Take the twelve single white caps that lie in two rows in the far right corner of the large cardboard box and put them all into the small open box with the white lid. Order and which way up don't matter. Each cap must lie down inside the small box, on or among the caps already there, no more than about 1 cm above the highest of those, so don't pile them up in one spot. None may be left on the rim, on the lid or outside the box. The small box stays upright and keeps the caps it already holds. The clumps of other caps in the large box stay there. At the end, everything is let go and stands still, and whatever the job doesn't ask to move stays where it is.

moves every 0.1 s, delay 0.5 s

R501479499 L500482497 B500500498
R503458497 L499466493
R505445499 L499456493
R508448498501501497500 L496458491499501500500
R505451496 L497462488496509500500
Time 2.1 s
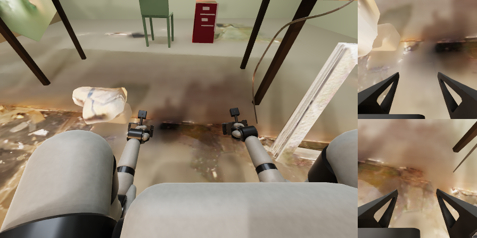C546 R579659388509566575598482504089e572607269 L443661386486566574598521500089e453608268

R504448497 L498461489495516501500e466487495
R506446498 L495459490495518502500e460480498
R506446499e504493513 L496455493496518502500
R505447499500501498500e503491515 L496455493495518502500
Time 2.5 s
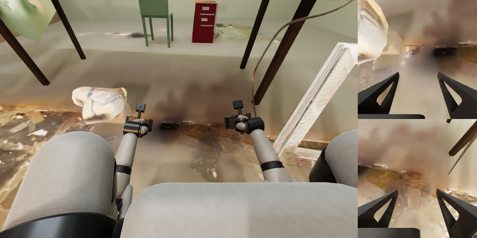C546 R579641387509566575598482504089e575606269 L444644384487566574598521499089e448607266

R504447499 L496455493495518503500
R502445499 L496454493496518503500
R503444499 L497455492496518503500
R503445499501500498500 L497456491495518503500
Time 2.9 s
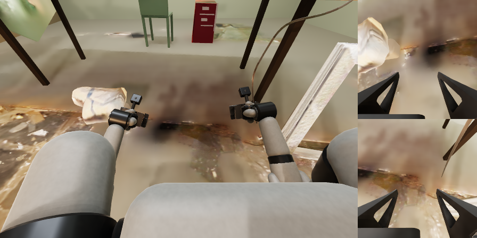C546 R580620385510566575598482503089e577603272 L444627380505571571595519474089e436600265

R503446498 L497456492496519504500
R504445498501501498500 L497454493497519504500
R510444498503500497500e521459507 L498454492496518504500
R509460498500502497500 L498471495497510503500e490449497
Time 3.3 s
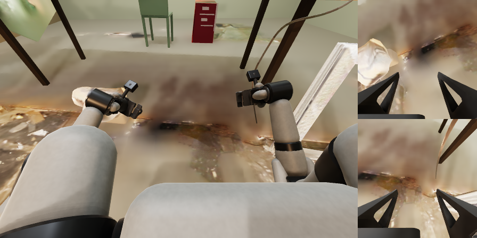C546 R582599384512566574598481502089e580598279 L443609377521575562584518449089e420585266

R505462498501500498500 L494467497498509503500e491447497
R501474496498502499500 L497479496497507501500
R503466497500499499500 L496472493496510502500
R502475496497502499500 L499480495497508502500
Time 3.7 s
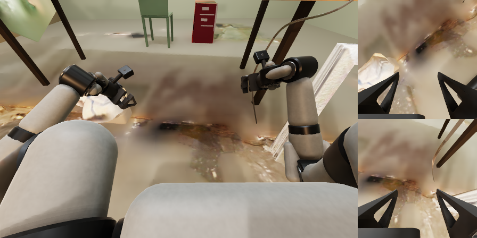C546 R582580384511564576598481502089e585588284 L444593373534580550566518427089e411567266

R505464498500500498500 L495471495497510503500
R502471497498502498500 L498480496498507502500
R503464497500499499500 L495469495498509503500
R502471497498502499500 L497478496498507502500
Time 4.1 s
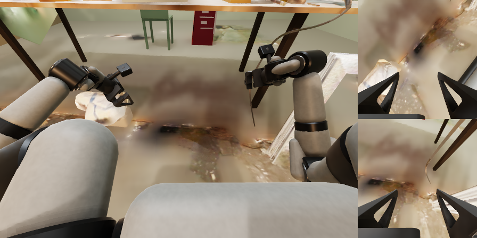C546 R588574381510563577598481503089e593582282 L449587368538581544556518419089e414555261

R504463498501500498500 L495472494497510503500
R503473498499501498500 L498479495498507502500
R500484497497502499500 L496487499
R502473497499500499500 L497478497498507502500
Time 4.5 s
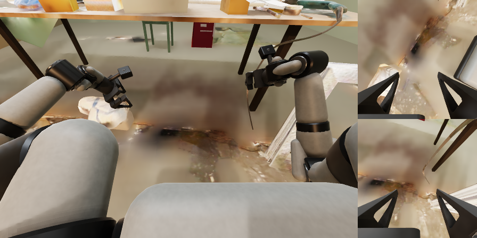C546 R581573382510563577598481503089e586581283 L441587369541583538544518412089e405551264

R500478497498501499500 L498483495497507501500
R502466498500499499500 L496468496498510503460
R502472497498501499500 L497477496499507503460
R503464497500499499500 L496468496499510503460
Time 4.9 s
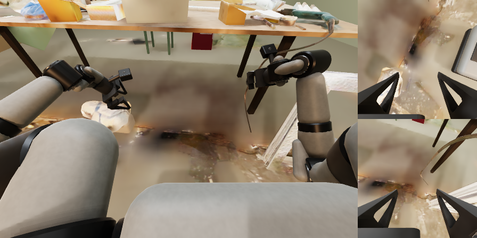C546 R590572382513563577598480501089e593581283 L448589370542585532534518408089e411548266

R502472497498502499500 L497478496498507502468
R505464498501500498500 L496470495498510503483
R502472497498502498500 L498477496499507502495
R503464497500500499500 L497468496499510503500
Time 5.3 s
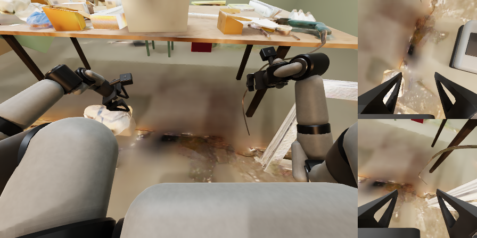C546 R585575379511564576598480502089e589583280 L443592364544586525523516404054e407549262

R501473497498502499500 L498479496498507502500
R505464497500500498500 L498469496499510503500
R503472496497502498500 L499478496499508502500
R504463497500500498500 L497468496499510503500e501459505
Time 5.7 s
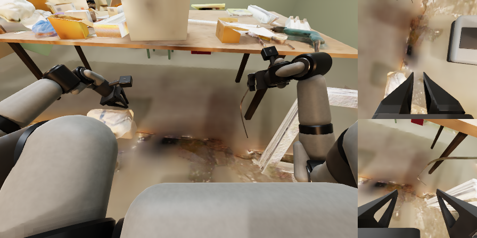C546 R585575381510563577598480503089e590584282 L442594363543588519511515402021e408550263

R503471497498503498500 L498478496498507502500e501461504
R504464497500500498500 L497466496499510504500
R502473497497503499500 L496474498500507503500
R504464497500500498500 L498467497500510503500
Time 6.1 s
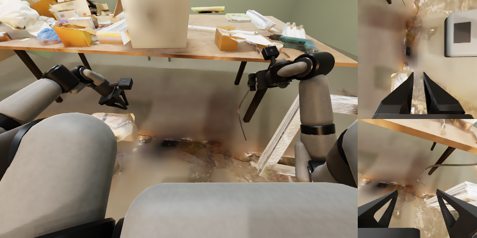C546 R587574380509564577598481505089e592582281 L443594362542590512497515401021e410548265

R503472497499501498500 L499481495499507502500e501464504
R502483497497503498500 L499489498e501466503
R504473498499501499500 L496475497500507503500
R499477497498501500500 L496477498500506502500
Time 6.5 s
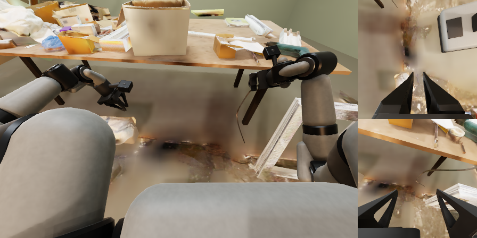C545 R587573380510563577598481504089e592582281 L442594362539592506483514402021e409546268

R502464498500500499500 L498467497500510503500
R503472497498502498500 L498479496499507502500e502464505
R504464497500500498500 L498470495499510503500e502457506
R502471497499502498500 L497475497500507503500
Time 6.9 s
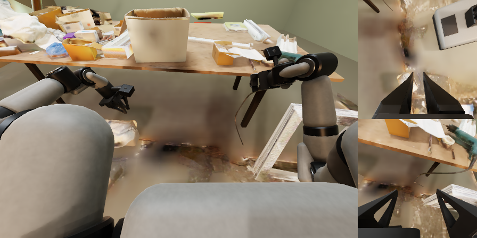C547 R588576378511564576598480503089e592583279 L443599359538593501473512404021e410546269

R504463497501500498500 L496464498501510504500
R503473497498502499500 L498476497500507502500
R504464498500500499500 L497470496500510503500e502460505
R503473497498502499500 L497477497500507502500e503460505
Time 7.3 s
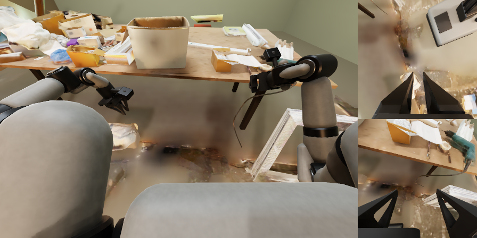C546 R588575379510564576598481503089e592583280 L443600358535594495460510409021e411545271

R505464497500500498500 L497464498502509503500
R502473497498502498500 L497474499501507502500
R504463497500500498500 L497468496501510503500
R503472497498502498500 L498479496500507503500e503463505
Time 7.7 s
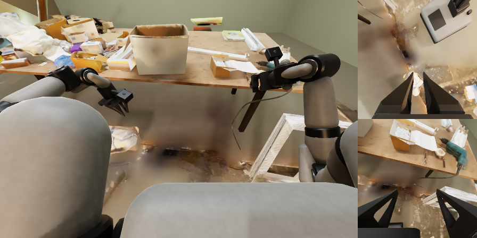C546 R592577379510563577598481503089e596585281 L445604358530595491448509415021e414546274

R504464497500500498500 L498470494500510503500e503456505
R503472497498503499500 L498475497500507502500
R504463497500500498500 L497464499502509503500
R502473497497502498500 L497476498501507502500
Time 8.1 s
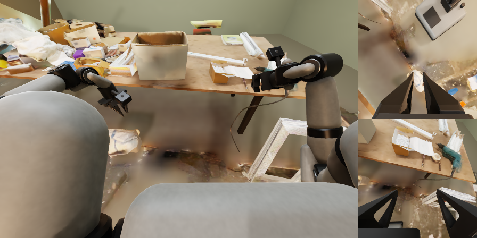C546 R591577380508563577598481505089e597586281 L444603355526596491440509421021e416544273

R504463497500500498500 L496469496501510503500e503458505
R503472497499501499500 L498476497501507502500e504459506
R502483497497503499500 L499482502502502501500
R503473498499501498500 L497473499501507502500
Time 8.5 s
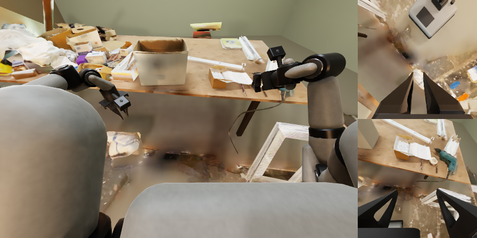C546 R589574376509563577598481504089e594583277 L441603352522597488429507430021e413540274

R499477497498501499500 L499479496500507502500
R502465498500500499500 L498470495501510503500e503461504
R503472497499502498500 L498477497501507502500e503462504
R503463497500500498500 L497466498502509502500
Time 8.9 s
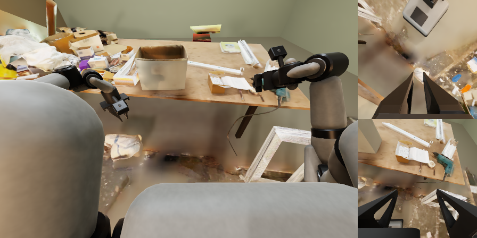C546 R593574372511563577598480502089e596582274 L442604350517598488422506438021e416538274

R502473497498502498500 L498474498502506501500
R504464498500500498500 L498467497502510502500
R503472497498502499500 L498478496501507502500
R502484497498502499500 L499473496501508502500e502464502
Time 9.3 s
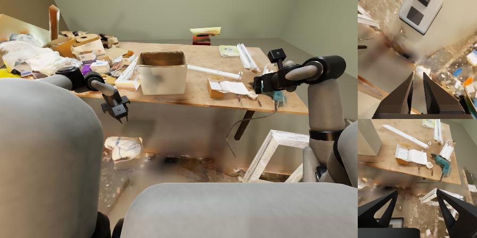C546 R591576376510564576598481503089e594585277 L440608350512598486415503448021e415539278

R502492498498502498500 L499468495502510502500e502465501
R499498499 L499466496502511502500
L497479500502505501500
L498486497501504501500
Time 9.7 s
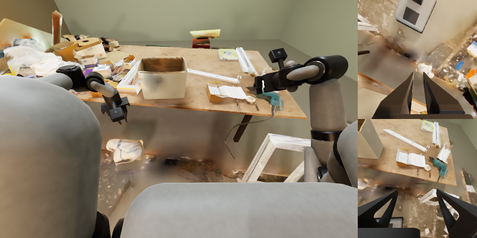C546 R593577375509564576598481504089e597587276 L441610349508599488409502458021e418539278

L498488495500506501500
L498487495500506501500e503483500
L498488497501504501500e504483500
L497489499501503501500
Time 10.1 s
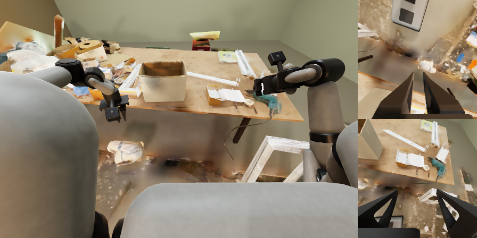C546 R592580377511565575598480502089e595587278 L440603351505599491405502469021e417535280

L498490499
L498492498500502500500
L498494497500503501500
L497494497500503501500
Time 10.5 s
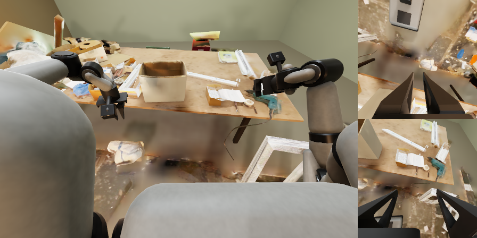C546 R592580377512565575598479502089e595587278 L440600349503599490403500477021e417531280

L497495497
L497498497e503491499
L497501497e503492500
L497499500
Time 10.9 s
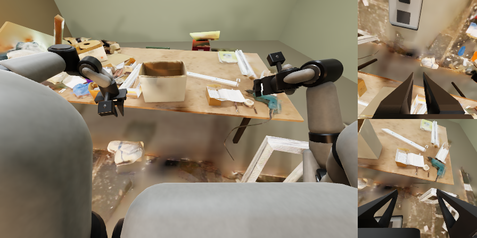C546 R592580377512565575598479502089e595587278 L440596350503600492402501481021e418528280

hold
hold
hold
hold
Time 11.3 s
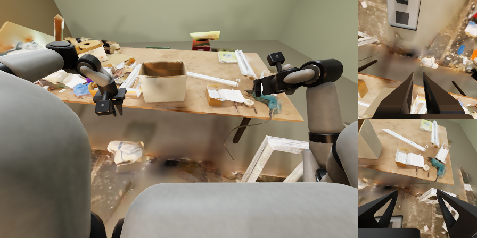C546 R592580377512565575598479502089e595587278 L439595348501600491402499482021e418526280

hold
hold
hold
B505499500
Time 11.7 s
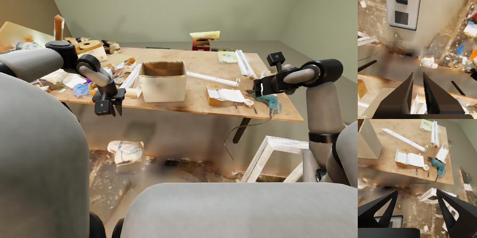C546 R592580377512565575598479502089e595587278 L439595349501600492402500483021e419526280

B510499500
B515498500
B518497500
B519497500
B519496500
B519496500
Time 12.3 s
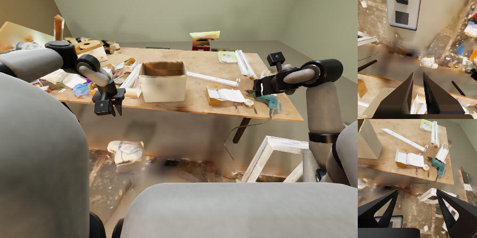C546 R592581377512565575598479502089e595587279 L439595349501600492402500482021e419526281

B519496500
B519497500
B519497500
B519497500
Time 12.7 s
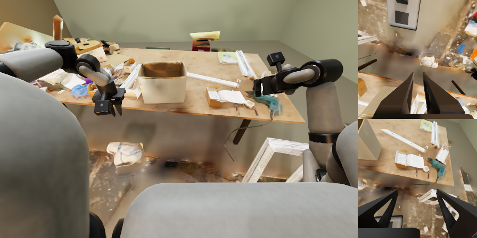C546 R593582379512565575598479502089e596589280 L440596351501600492402500482021e420527282

B518496500
B518496500
B518496500
B519496500
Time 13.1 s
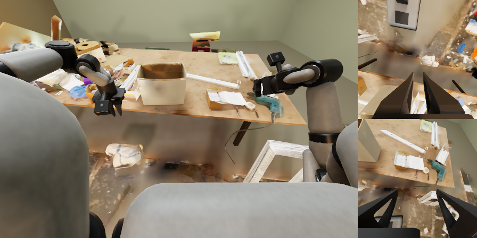C546 R591580376513565575598479502089e593587277 L438595349501600492401500483021e417526280

B519497500
B519497500
B519497500
B519496500
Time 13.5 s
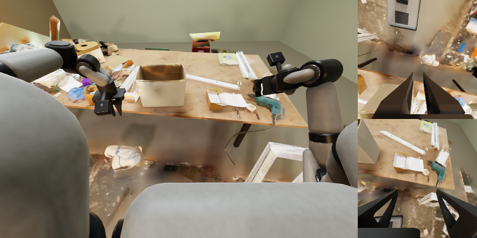C546 R593579379512565575598479502089e595586280 L440593351501600492401500483021e419524283

B519496500
B519496500
B519496500
B519496500
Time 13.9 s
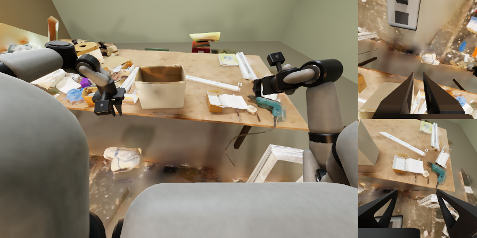C546 R594583377512565575598479502089e597589278 L441597350501600492401500483021e421528281

B519496500
B519497500
B519497500
B519497500
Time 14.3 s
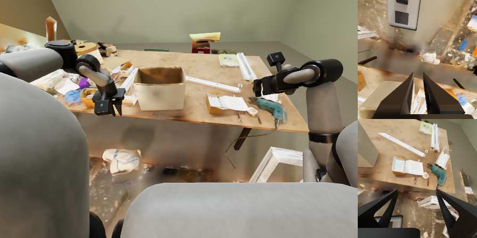C545 R591582374512565575598479503089e594588275 L438596345501600492402500482021e418527276

B519496500
B519496500
B519496500
B519496500
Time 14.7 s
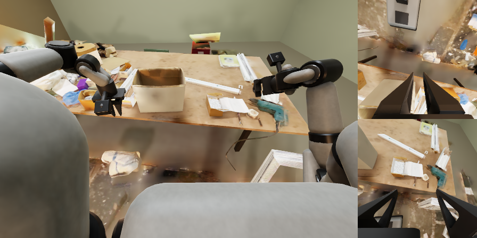C546 R589581378512565575598479502089e592588279 L436596351501600492401500483021e415527282

B519497500
B519497500
B519497500
B519496500
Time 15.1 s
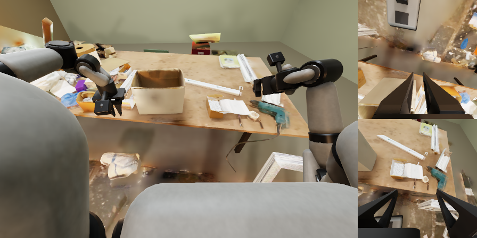C546 R593581374513565575598479501089e595587275 L440595347501600492401500483021e419526278

B518496500
B518496500
B518496500
B519496500
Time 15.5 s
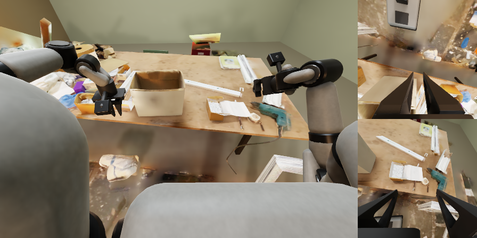C546 R593581377512565575598479502089e596588278 L441596349501600492402500483021e420527280

B519496500
B519497500
B519497500
B519497500
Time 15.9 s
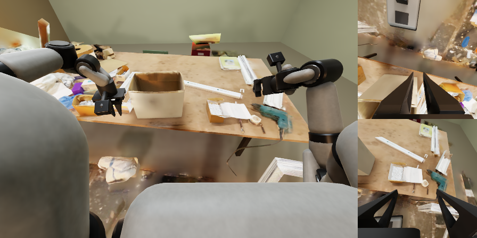C546 R588582379512565575598479503089e592589280 L435597349501600492402500482021e416528280

B519496500
B519496500
B519496500
B519496500
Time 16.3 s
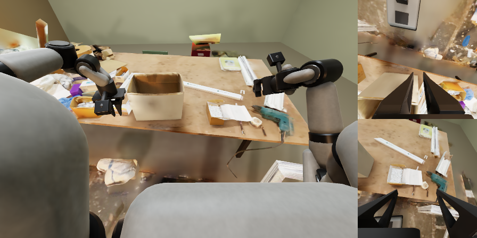C546 R597582377513565575598479502089e599588278 L443596350501600492401500483021e423527281

B519497500
B519497500
B519497500
B519496500
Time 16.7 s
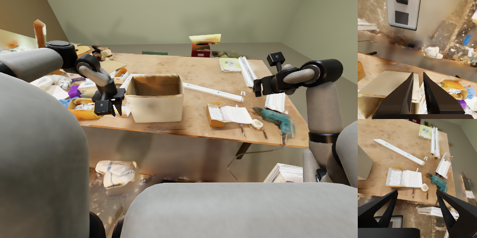C546 R590582373512565575598479502089e593588274 L437596345501600492402500482021e417527276

B519496500
B519496500
B519496500
B519496500
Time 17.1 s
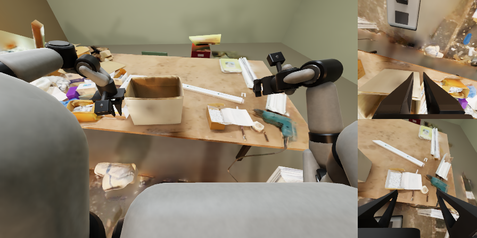C546 R591579372512565575598479502089e593585273 L437593344501600492402500483021e417524275

B519496500
B519497500
B519497500
B519497500
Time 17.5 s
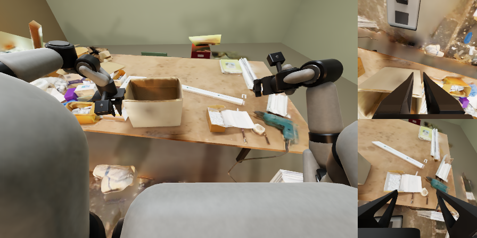C546 R590579378513565575598479502089e592585279 L437593350501600492401500483021e416524281

B518496500
B518496500
B518496500
B519496500
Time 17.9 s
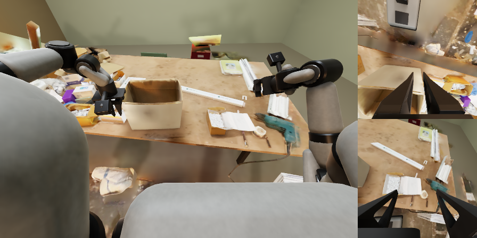C545 R592578377513565575598479501089e594585278 L439593350501600492401500483021e418524281

B519497500
B519497500
B519497500
B519496500
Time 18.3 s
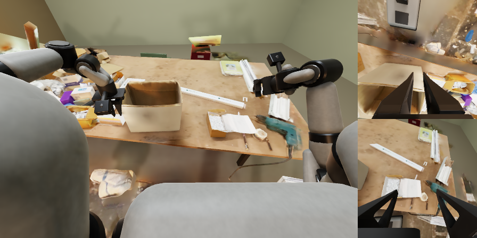C546 R591579377512565575598479502089e593585278 L437593349501600492402500483021e417524280

B519496500
B519496500
B519496500
B519496500
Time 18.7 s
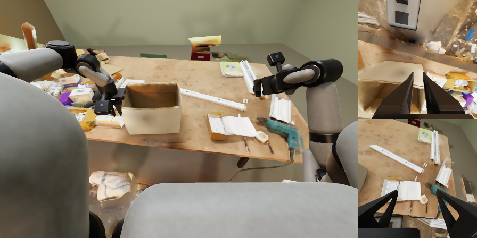C546 R593582379513565575598479502089e596589280 L440597352501600492401500483021e419528283

B519496500
B519497500
B519497500
B519497500
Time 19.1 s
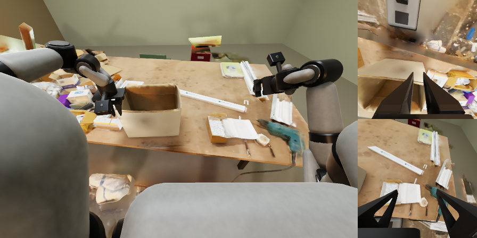C546 R591579378513565575598479501089e593586279 L438594351501600492401500484021e417525283

B519496500
B519496500
B519496500
B519496500
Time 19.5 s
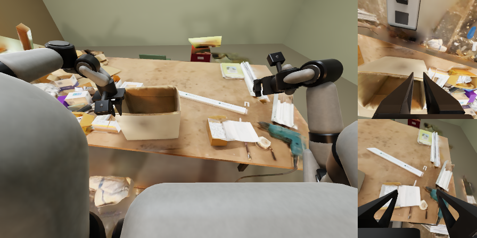C545 R594578379512565575598479503089e598584280 L441592350501600492402500482021e421523281

B519496500
B519497500
B519497500
B518497500
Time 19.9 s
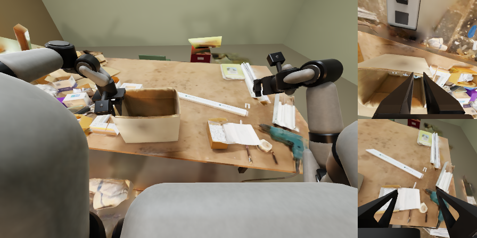C546 R592582373513565575598479501089e593589274 L439597347501600492401500484021e417528278

B518496500
B518496500
B519496500
B519496500
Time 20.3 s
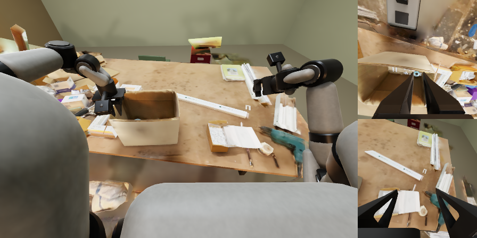C546 R592583374512565575598479502089e595589275 L439597346501600492402500483021e419528277

B519496500
B519496500
B519497500
B519497500
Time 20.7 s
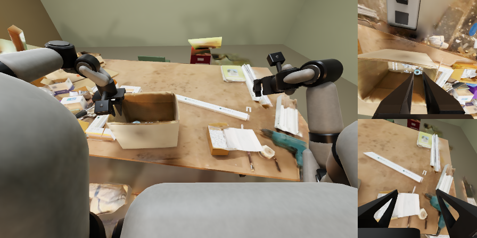C545 R587580379512565575598479503089e590587281 L434595350501600492402500482021e414526281

B519497500
B519496500
B519496500
B519496500
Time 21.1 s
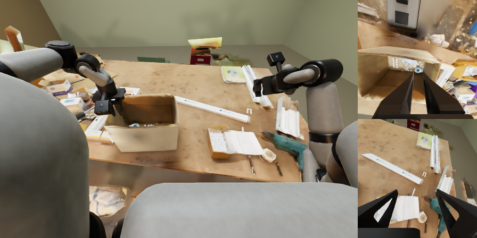C546 R591580376513565575598479501089e593587277 L437595349501600492401500483021e416525281

B519496500
B519497500
B519497500
B519497500
